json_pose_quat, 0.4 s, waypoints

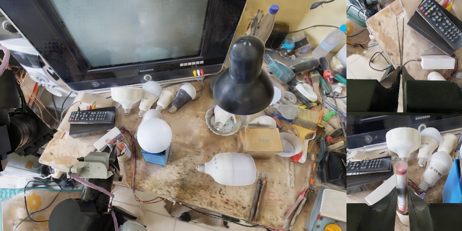R 250 213 138, 98 18 -5, 18 -98 -9, 14. L 231 354 217, 36 52 -78, 82 -58 -1, 2. Camera 145 10 628, 44 9 -89, 20 -98 0
{"right": {"position": [0.250, 0.213, 0.138], "rotation": [0.095, -0.723, -0.032, -0.684], "gripper": 0.014}, "left": {"position": [0.231, 0.354, 0.217], "rotation": [0.156, -0.837, -0.432, -0.297], "gripper": 0.002}}

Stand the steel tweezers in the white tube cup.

{"right": {"position": [0.248, 0.209, 0.107], "rotation": [0.079, -0.730, -0.053, -0.677], "gripper": 0.000}, "left": {"rotation": [0.156, -0.838, -0.431, -0.296], "gripper": 0.000}}
